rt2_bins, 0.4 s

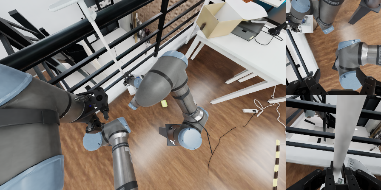R 533 166 529, 52 50 -69, 74 -67 7, 21. L 122 188 922, 0 0 -100, -92 -38 0, 87. Camera 78 -7 1322, 33 0 -94, -1 -100 0

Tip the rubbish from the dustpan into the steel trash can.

0 108 143 130 131 124 148 255 128 128 128 128 128 128 0
